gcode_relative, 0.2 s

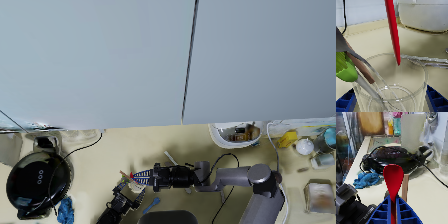R 323 96 217, 9 99 -13, 99 -10 -4, 7. L 321 105 80, 78 -61 -11, -62 -79 0, 80. Camera 70 -25 1315, 46 -3 -89, -6 -100 0

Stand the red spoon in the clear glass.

T1 G91 G1 X0.1 Y-0.2 Z-12.2 A0.0 B0.0 C0.0 S0.0
T2 G91 G1 X0.0 Y0.0 Z0.0 A0.0 B0.0 C0.0 S72.7
